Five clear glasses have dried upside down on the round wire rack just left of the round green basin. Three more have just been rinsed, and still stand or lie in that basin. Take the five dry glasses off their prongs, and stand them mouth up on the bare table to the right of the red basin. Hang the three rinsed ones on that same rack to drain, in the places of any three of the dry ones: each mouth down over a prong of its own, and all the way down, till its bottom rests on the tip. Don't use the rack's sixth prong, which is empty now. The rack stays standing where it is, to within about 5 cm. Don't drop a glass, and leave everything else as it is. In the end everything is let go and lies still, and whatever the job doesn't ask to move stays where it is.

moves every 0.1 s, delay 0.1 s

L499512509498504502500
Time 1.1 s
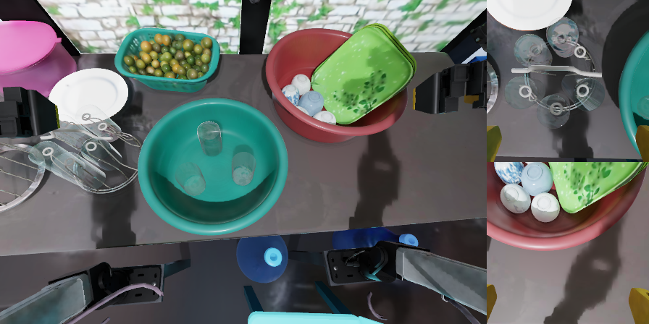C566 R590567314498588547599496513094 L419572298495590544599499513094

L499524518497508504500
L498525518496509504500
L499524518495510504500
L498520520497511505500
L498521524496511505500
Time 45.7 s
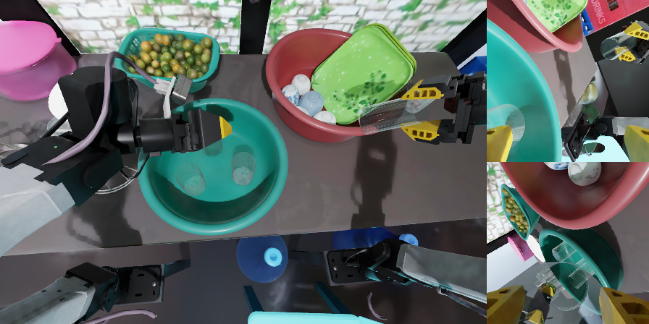C566 R584578314436566539538571441052 L493580301590533529541415468078

R539500509503500485490 L470502499502494510500
R543501510502500484490 L468500499503493511500
R546502511502499483490 L466500499503493512500
R534502507501499487490 L475499500503495509500
R534503507501499487490 L475500501503495510500
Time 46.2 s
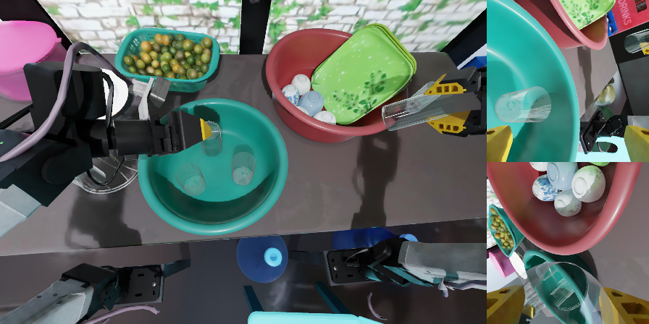C566 R599578318449576541551565443052 L483581301582546535555420475078

R537504509500500486490 L471503499501495511500
R544504512501500484490 L466503498501493512500
R533505508500500488490 L475501499503495509500
R534506508500500487490 L475500498503496510500
R538505512501500486490 L471503497500495511500
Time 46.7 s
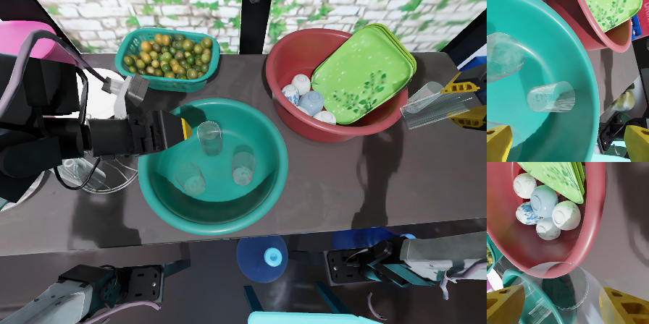C566 R611579322461583540561556444052 L474582300573556539566427482078

R546506515501501484490 L465504497500493513500
R536506510500501488490 L474502498502495510500
R535508510500501488490 L474502498501496510500
R538508513500501487490 L471504496499495511500
R545509516500501485490 L466505496498494513500
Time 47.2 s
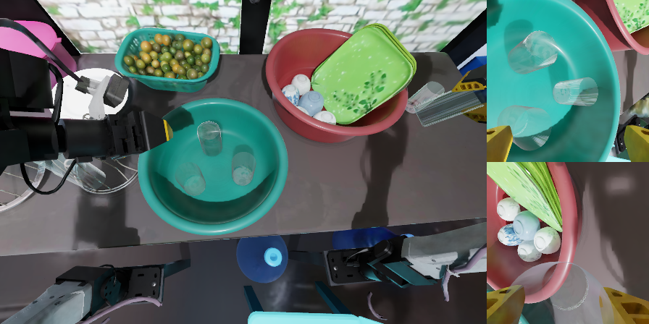C566 R624581328474587542569547445052 L464583300562566543576436490078

R535508510499501488490 L475505497500496510500
R535509510499501488490 L474505497500496511495
R538508513500501487490 L471506495498494512495
R545510517501501485490 L466505495497493513500
R535510510499501489490 L474505496498495510500
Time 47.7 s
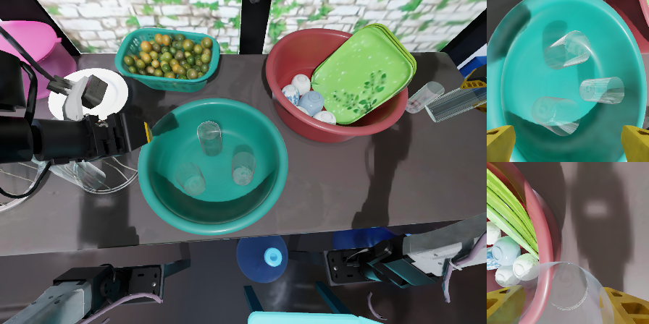C566 R635585334486589543575538446052 L455585299550574545584445497074

R534511510499501489490 L473506496498495510500
R538510514500501487490 L470508494496495511500
R544511518500501485490 L465507493496493513500
R535510510499502489490 L474507495497495510500
R535512510498502489490 L474508495496495511500
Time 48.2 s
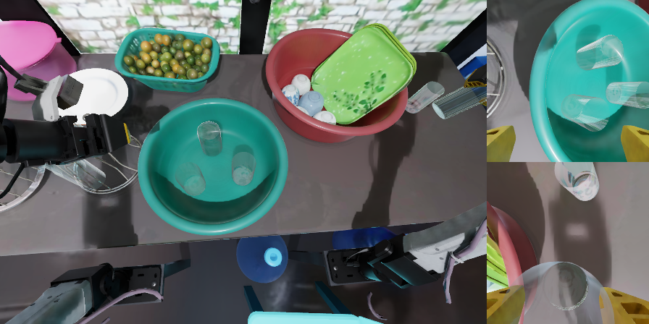C566 R647590341498590543580528447052 L445586299536581547590456506074

R538511513499502488490 L471508493495495511500
R544512518500501486490 L465508493494493513500
R534511511499502489490 L473508494495495510500
R534512510499502489490 L473509494495495510495
R537511514499502488490 L470509492494494511495
